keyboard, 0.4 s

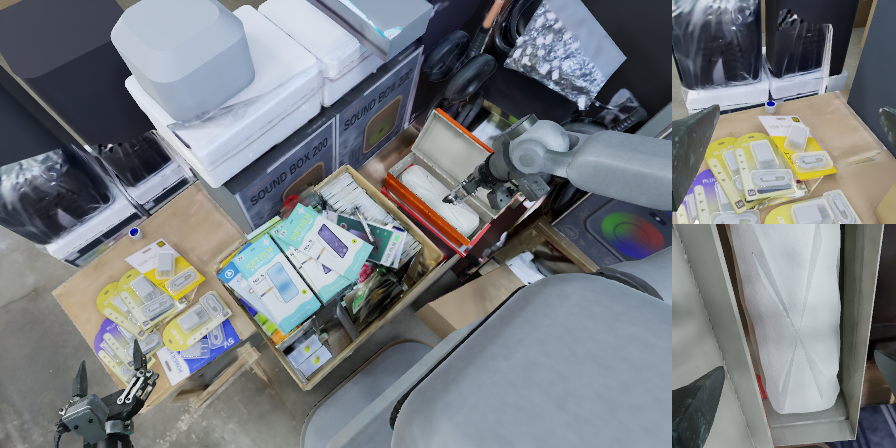R 303 887 469, -22 95 21, -73 -2 -68, 88. L -383 702 61, -37 30 88, 92 -4 39, 88. Camera 1051, 0 92 39, 100 0 0

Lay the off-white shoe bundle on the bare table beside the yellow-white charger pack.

R> a14 f50 w10
